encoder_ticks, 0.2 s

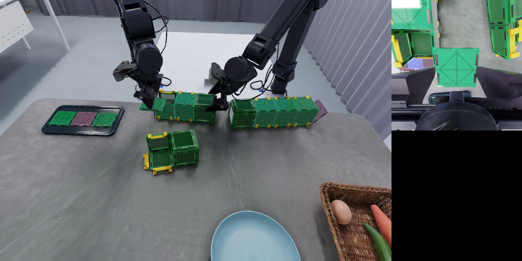R joints 24 87 66 -66 6 117, 252 -201 125, 8 1 -100, 100 -3 8, 70. L joints -48 87 46 -15 28 38, 182 -11 77, -3 -67 -74, 100 -5 0, 81. Camera 787 -32 560, -69 -3 -73, -5 100 1
2326,3035,2804,1295,2112,3380,70,1507,3038,2567,1877,2361,2483,81

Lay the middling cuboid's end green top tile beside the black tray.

2275,3072,2847,1283,2107,3311,50,1510,3036,2563,1890,2355,2463,50
